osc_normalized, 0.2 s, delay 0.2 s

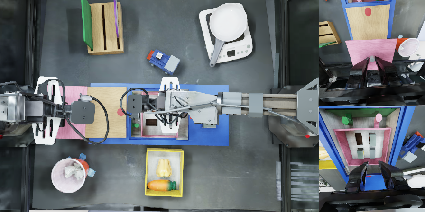R 25 -45 91, 0 -2 -100, 100 -1 1, 31. L 6 245 197, 0 -4 -100, -100 3 0, 15. Camera -17 -1 848, 6 -1 -100, 0 -100 1

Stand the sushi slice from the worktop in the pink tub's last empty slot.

[-0.082, -0.195, 0.146, 0.000, 0.000, 0.000, -0.06, 0.000, 0.000, 0.000, 0.000, 0.000, -0.006, 1.00]
